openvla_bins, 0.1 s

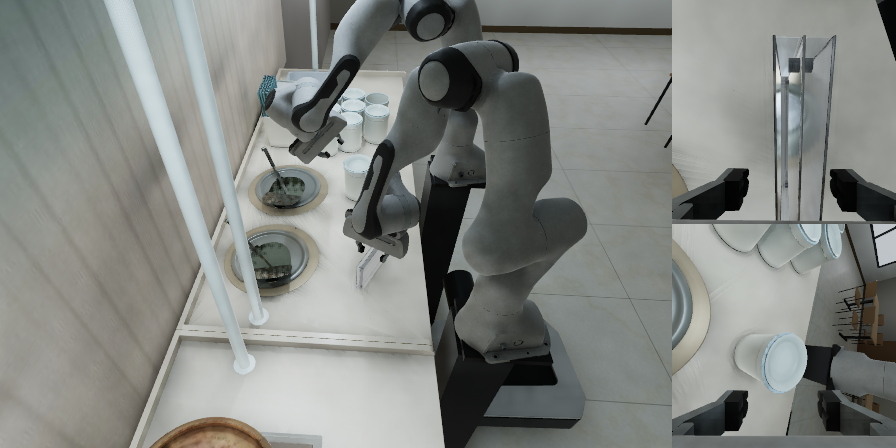R -8 -258 1421, 67 39 63, 69 -63 -34, 53. L 109 89 1259, -7 81 58, 85 36 -39, 60. Camera 1031, -1 -71 -70

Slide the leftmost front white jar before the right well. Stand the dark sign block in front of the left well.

128 128 128 128 128 128 171 129 118 121 128 128 128 195
